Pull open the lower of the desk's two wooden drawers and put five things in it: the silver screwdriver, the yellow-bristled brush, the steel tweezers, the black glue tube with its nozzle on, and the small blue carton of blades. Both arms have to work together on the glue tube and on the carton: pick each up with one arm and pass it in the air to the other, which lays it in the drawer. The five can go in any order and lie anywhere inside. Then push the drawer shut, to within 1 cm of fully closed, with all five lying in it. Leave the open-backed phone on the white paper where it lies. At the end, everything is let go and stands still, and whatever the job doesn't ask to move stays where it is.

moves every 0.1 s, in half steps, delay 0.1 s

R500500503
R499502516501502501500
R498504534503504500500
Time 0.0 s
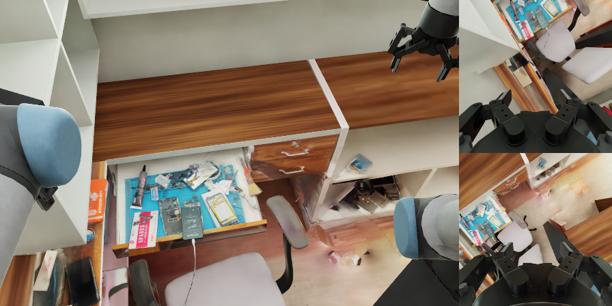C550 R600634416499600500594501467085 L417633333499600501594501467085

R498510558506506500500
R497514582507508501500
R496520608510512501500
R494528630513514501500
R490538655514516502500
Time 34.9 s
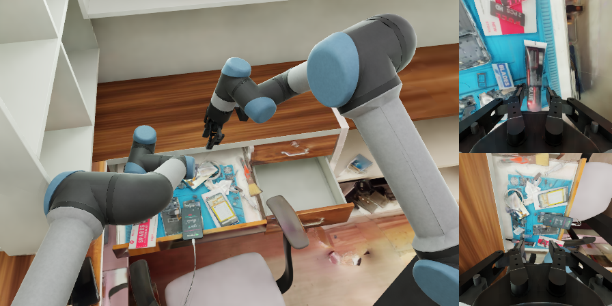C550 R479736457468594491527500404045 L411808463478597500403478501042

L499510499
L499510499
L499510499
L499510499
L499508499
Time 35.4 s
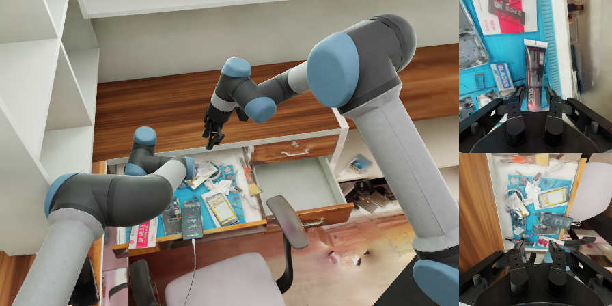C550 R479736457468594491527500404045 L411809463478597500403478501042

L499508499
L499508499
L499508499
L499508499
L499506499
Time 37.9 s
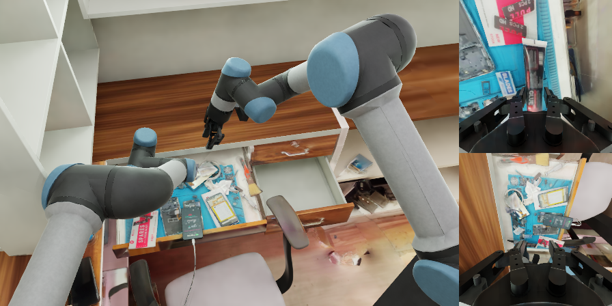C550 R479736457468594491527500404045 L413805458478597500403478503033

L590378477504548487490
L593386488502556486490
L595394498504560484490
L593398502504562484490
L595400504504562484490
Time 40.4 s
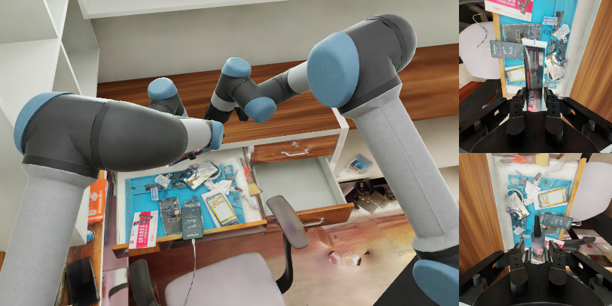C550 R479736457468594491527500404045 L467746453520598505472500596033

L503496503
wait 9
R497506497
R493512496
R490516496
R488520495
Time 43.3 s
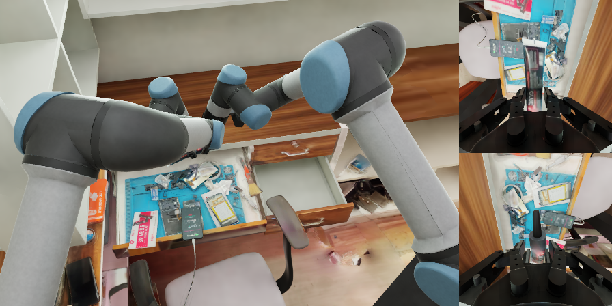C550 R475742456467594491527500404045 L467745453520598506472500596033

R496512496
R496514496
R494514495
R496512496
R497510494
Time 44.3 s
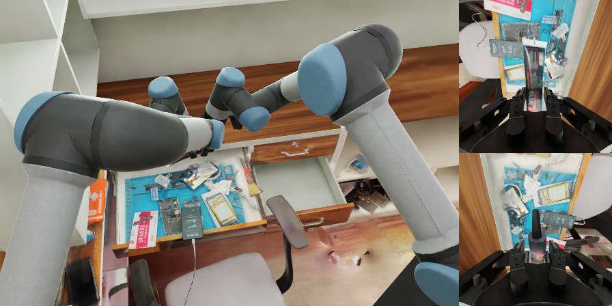C550 R474744456467594491527500404045 L467745453520598506472500596033

hold
hold
hold
hold
R500498500500498500460
R500498500500498500460
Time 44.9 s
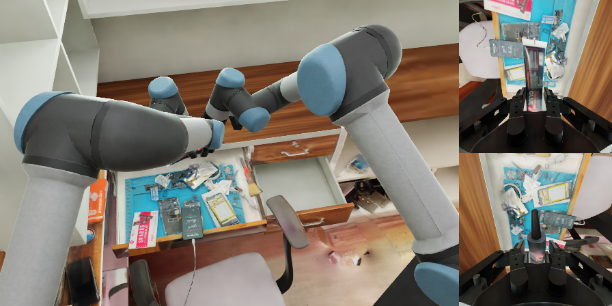C550 R474744455467594491527500404045 L467745453520598506472500596033

R500498500500498500460
hold
R500498500500500500464
R500498500500500500469
R500498500500500500469
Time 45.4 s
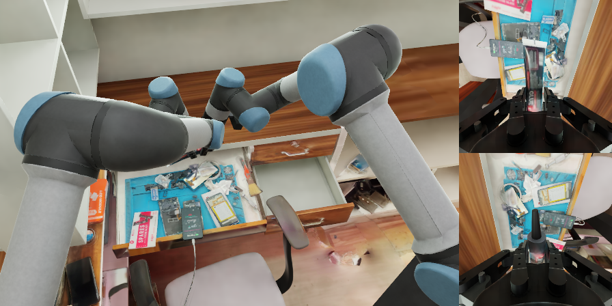C550 R474744455467594490528500404031 L467745453520598506472500596033

R500498500500500500469
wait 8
L500500500500500500521
L500500500500500500521
L500500500500500500521
L500500500500500500521
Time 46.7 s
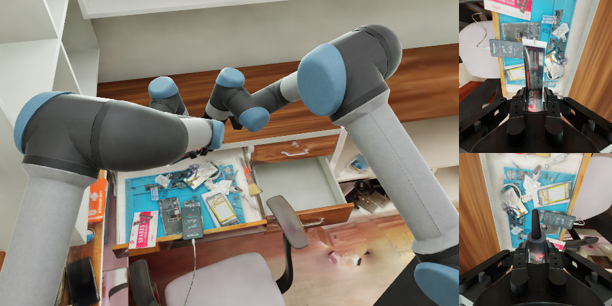C550 R475744455467594490528500404031 L468745453520598506472500596033

L500500500500500500521
L500500500500500500506
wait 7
L496474499
L490450496
L491450497
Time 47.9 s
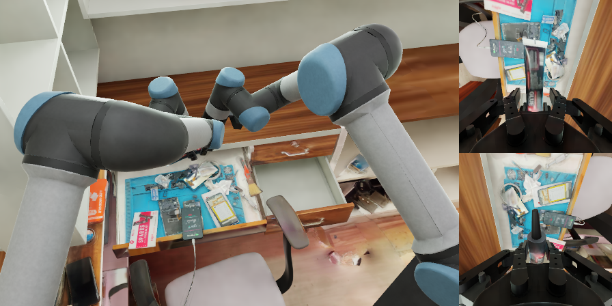C550 R474744455467594491528500404031 L467745453520598506472500596054

L491458497
L493472499
L494484500
L496490499
L496494499
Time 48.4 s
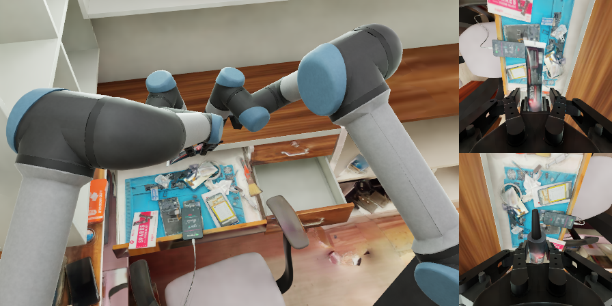C550 R474744455467594491528500404031 L467740453520598506473500596054

L499496499
hold
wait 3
R516514515
R559550552502502504490
R624604599505502507490
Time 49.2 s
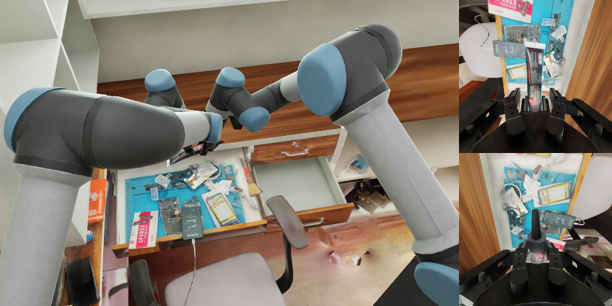C550 R475744456467594490528500404031 L466739453520598506472500596054

R708662644508504512490
R684642625507504510490
R644606592506502508490
R692632596507504510490
R761672603512504511490
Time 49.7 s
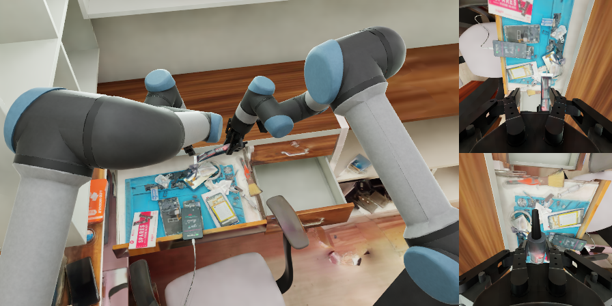C550 R496761471463593493526504404031 L466739453520598506472500596054

R730650588510504510490
R678614561509504508490
R718632550513504509490
R766654537517506511490
R730632525516504509490
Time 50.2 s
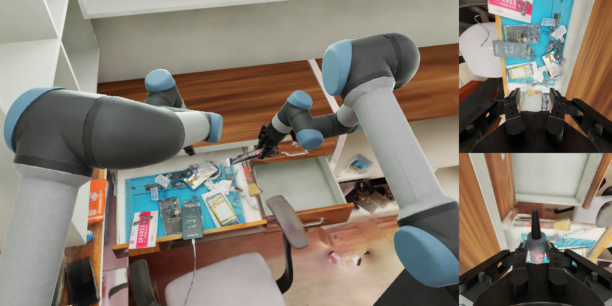C550 R526781483459591498524509403031 L466739453520598506472500596054

R675598515510504507490
R690602499513504507490
R703608484516506506490
R710610474517506508490
R679592472516506506490
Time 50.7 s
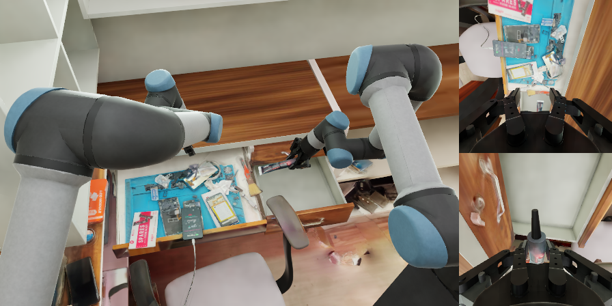C550 R561802486454589507521518404031 L466739453520598506472500596054

R624564476510504504490
R574536484507502501490
R538518492
R520508496
R510504498
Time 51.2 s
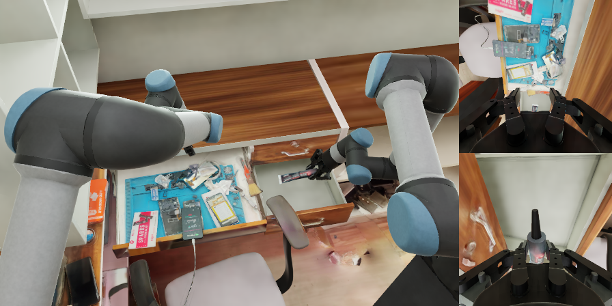C550 R579811482453587512519524405031 L466739453520598506472500596054

R506502500
hold
hold
hold
hold
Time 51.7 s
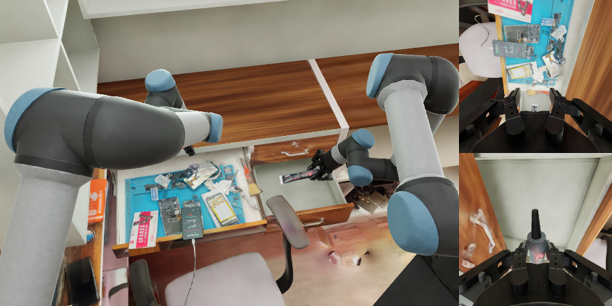C550 R580812482453587513519524405031 L466739453520598506472500596054

R497508506
R492532520
R484566537
R477604555
R467632565
R462650568
R460650561
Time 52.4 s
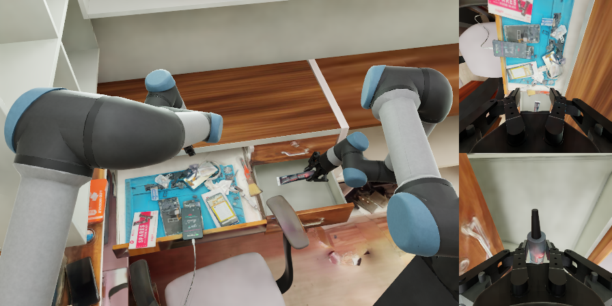C550 R578823488453587513519524405031 L466739453520598506472500596054

R461634551
R467604535
R477570522
R485540510
R490522505
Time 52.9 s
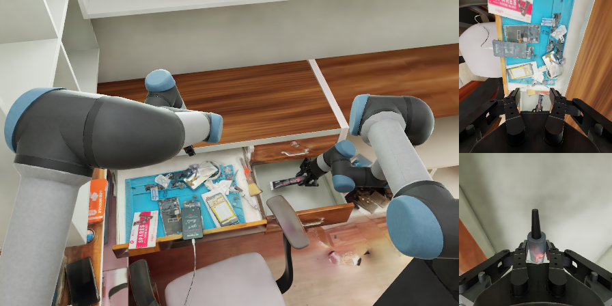C550 R574840495453587513519524405031 L466739453520598506472500596054

R493510502
R496504502
R496502502
hold
hold
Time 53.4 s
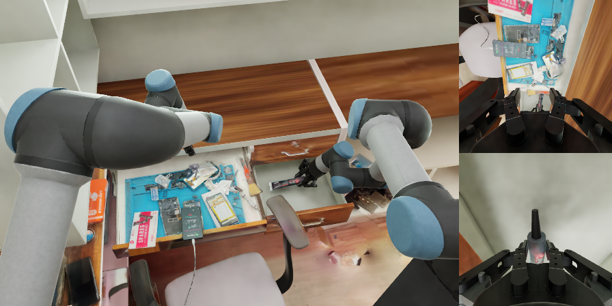C550 R573843496453587513519524405031 L466739453520598506472500596054

R497512503
R499522504
R499534507
R499540510
R500536508
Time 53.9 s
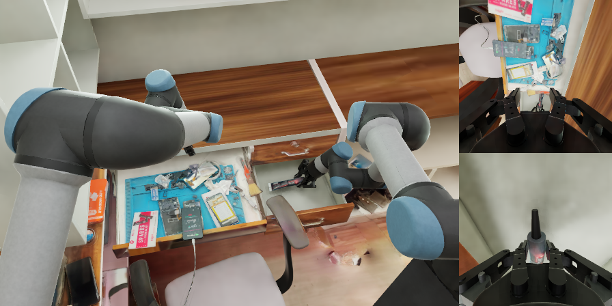C550 R572845496453587513519524405031 L466739453520598506472500596054

R500526506500500500514
R500516503500500500511
R500508503500500500511
R501504501500500500511
R501502501500500500511
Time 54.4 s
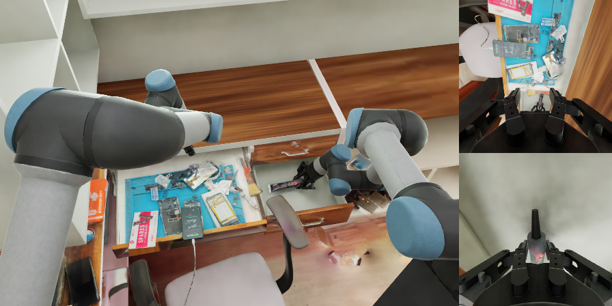C550 R572849497453587513519524405037 L466739453520598506472500596054

hold
hold
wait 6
R501452493
R504406484
R505364477
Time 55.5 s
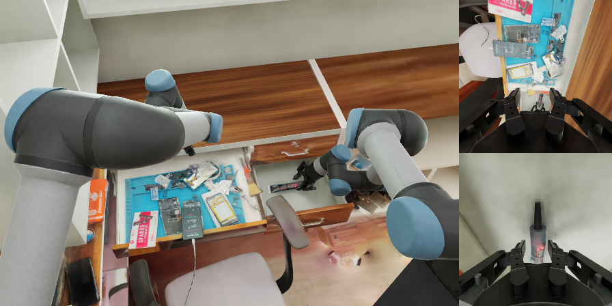C550 R572848496453587512519523405042 L466739453520598506472500596054

R506336473
R499320469
R498358476
R491356475
R468358470499500499500
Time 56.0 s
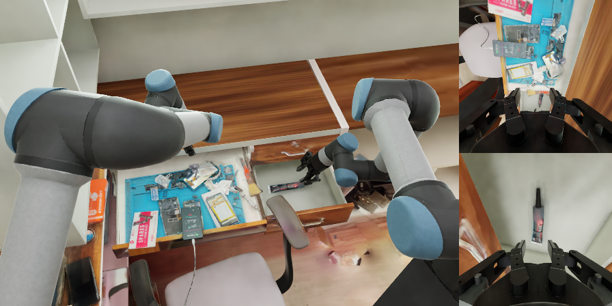C550 R573826492453588512519523405042 L466739453520598506472500596054

R446352464
R415354459496498496500
R392360455494498495500
R410396465496498496500
R400402464494498495500
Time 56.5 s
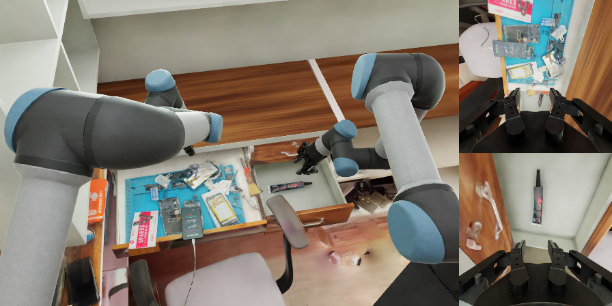C550 R564806487454588510520521404042 L466739453520598506472500596054

R390404463494498495500
R377396459491496495500
R365390454491496495500
R394412464493498496500
R390410463494498495500
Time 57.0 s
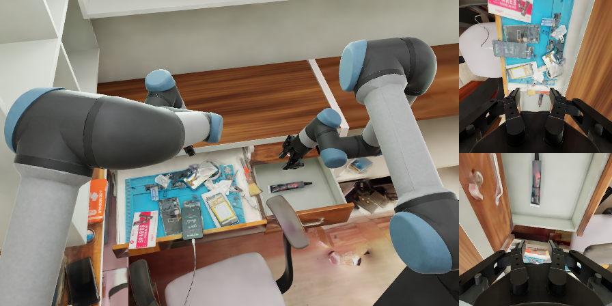C550 R549793481456590507521518404042 L466739453520598506472500596054

R385408462494498495500
R374398457493498493500
R364390453493496493500
R392414463494498495500
R390410463493498496500
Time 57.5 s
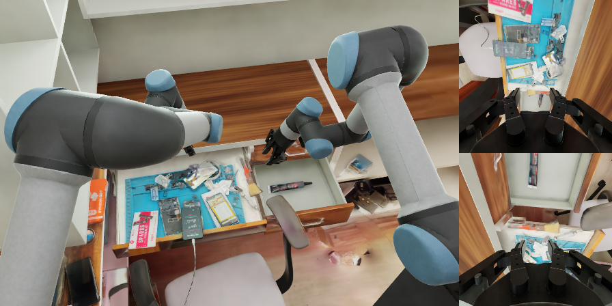C550 R530777475459591502523513404042 L466739453520598506472500596054

R387408460493498496500
R374398457491498495500
R362388454493496493500
R391410464494498495500
R388408465494496495500
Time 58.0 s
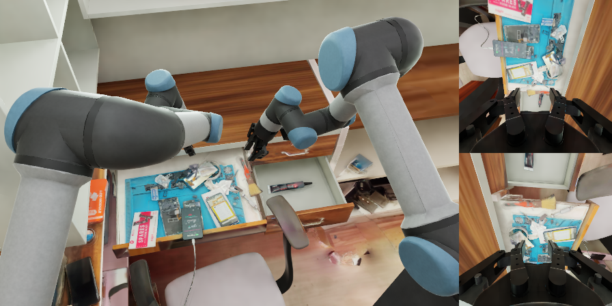C550 R513764468462592498525508403042 L466739453520598506472500596054

R384404463494498495500
R372396458494498495500
R362388454493498493500
R391410464494498495500
R387408463493498496500
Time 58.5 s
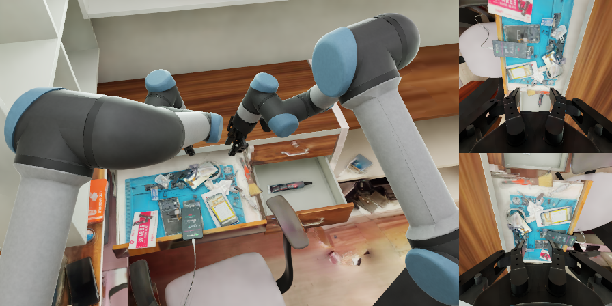C550 R496750462465593494526504404042 L466739453520598506472500596054

R384404463493496496500
R407422471494498497500
R433440478
R457462487
R476476494
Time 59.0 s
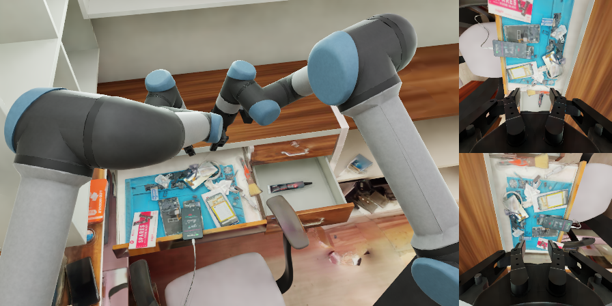C550 R482739457467594490528499404042 L466739453520598506472500596054

R486484498
R490488499
R494492500
R497494500
R499498501
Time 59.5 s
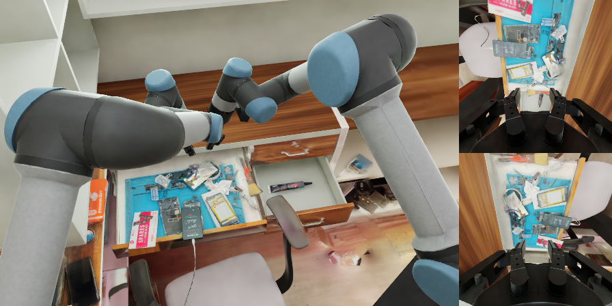C550 R480737457467594490527499404042 L466739453520598506472500596054

hold
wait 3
L497504500500498500500
L492514503497490500500
L483530506496480502500
L472550510493468502500
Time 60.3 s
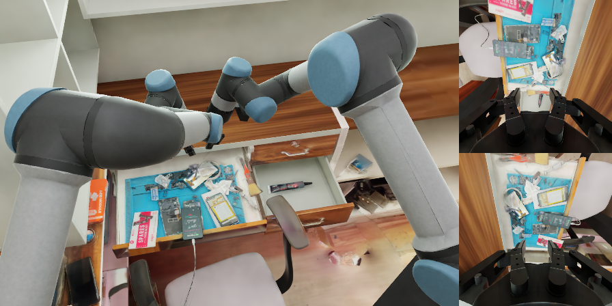C550 R479736457467594490527500404042 L466739453520598506471500596054

L458570513490454505500
L445590515487442505500
L434608515486430506500
L426624516486420506500
L418638512485412508500
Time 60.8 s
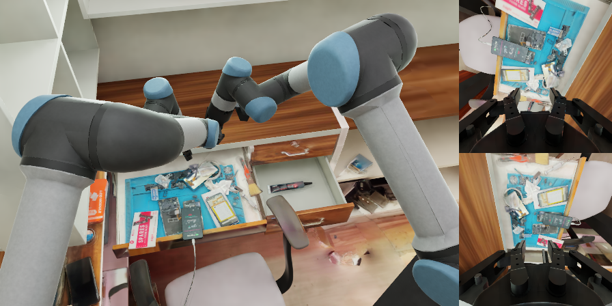C550 R479736457467594490527500404042 L460750455517599505449504586054

L411648508485404508500
L407656503486400509500
L405660496486398509500
L403662492488398510500
L405660485488398510500
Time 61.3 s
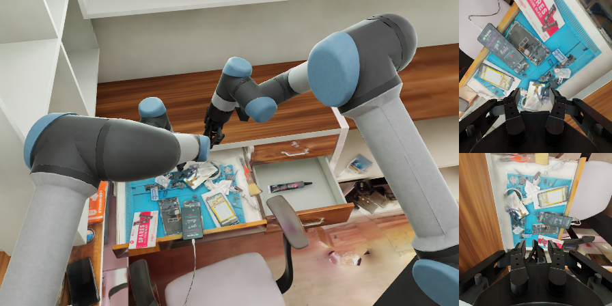C550 R479736457467594490527500404042 L449769456511599504417507555054

L407656479489402509500
L411648475490406510500
L418636473492414509500
L425622472495422509500
L434606474496434507500
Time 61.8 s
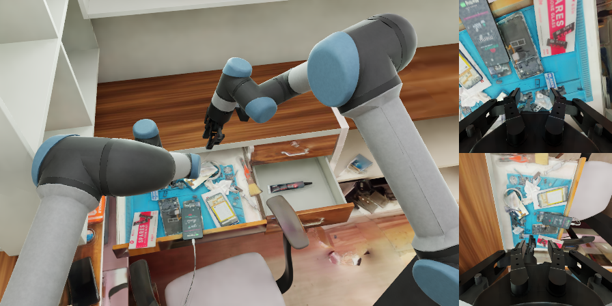C550 R479737457467594490527499404042 L435793453504600501400504503054

L447586478496446507500
L460564482497462506500
L473544488497474503500
L483528492499486501500
L490516496500492500500
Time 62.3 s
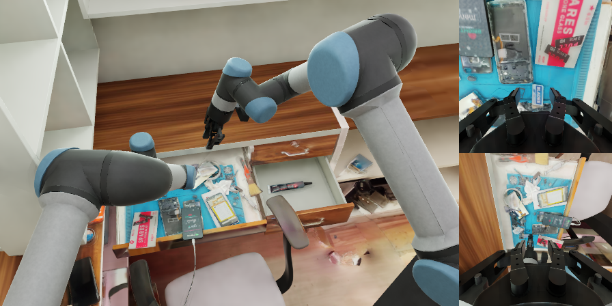C550 R479737457467594490527499404042 L428805450500600500403500477054

L493510496
L494508497
L494506497
L497506497
L499504499
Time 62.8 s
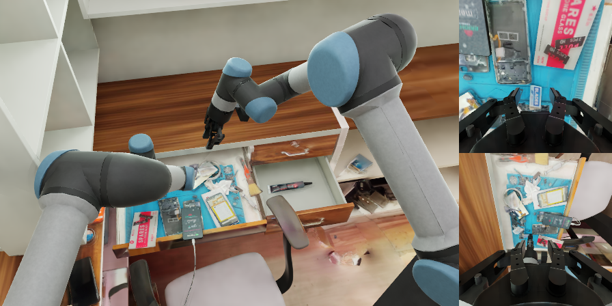C550 R479737457467594490527499404042 L427806450500600500403500475054

hold
hold
hold
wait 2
L499504504500504500480
L499508507500506500480
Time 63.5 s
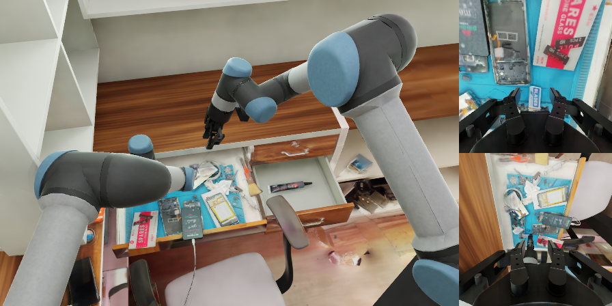C550 R479737457467594490527499404042 L427807449500600500403500474054

L497510509500508500480
L496512510500510500490
L496512507500508500490
L496512504499506501500
L499514501
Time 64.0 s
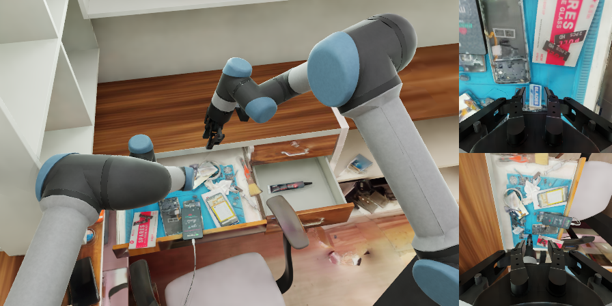C550 R479737457467594490527499404042 L427808451500600500403500478034

L499514499
L499514499
L500512497
L501512499
L501512499
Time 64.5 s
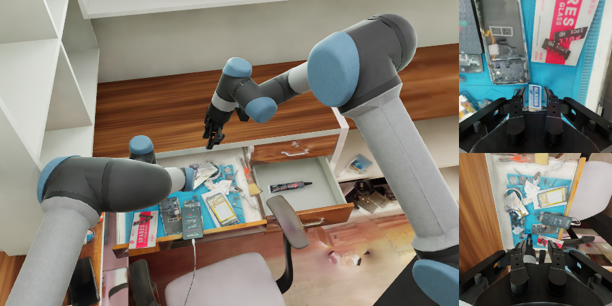C550 R479737457467594490527499404042 L426810451500600500402500479034

L501510499
L501510499
L500510497
L500510497
L500510497
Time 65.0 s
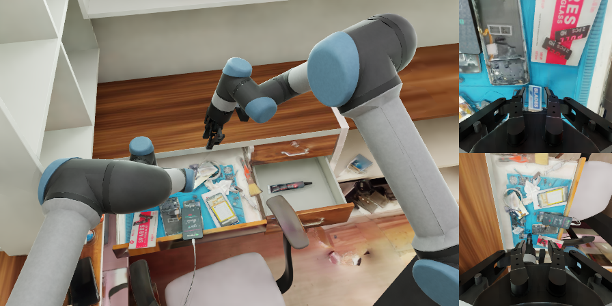C550 R479737457467594490527499404042 L426811451500600500402500479034

L501510499
L501510499
L501510499
L501508499
L500506497
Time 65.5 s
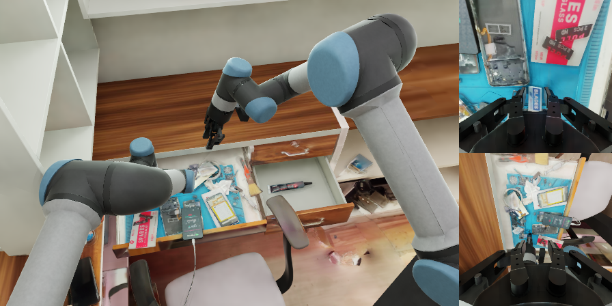C550 R479737457467594490527499404042 L426812451500600500402500479034

L500504497
L500504497
hold
hold
hold
hold
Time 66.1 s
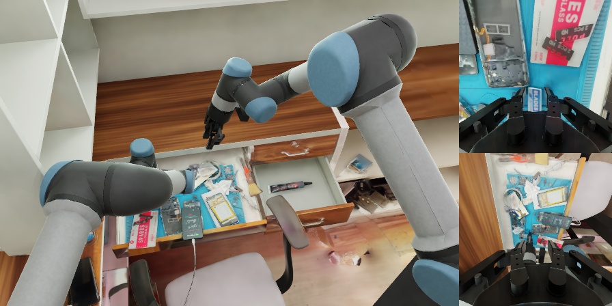C550 R479737457467594490527499404042 L426813451500600500402500479034

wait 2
L501498501501500499466
L501498501501500499466
L501498501501500499466
hold
L500496497500500500476
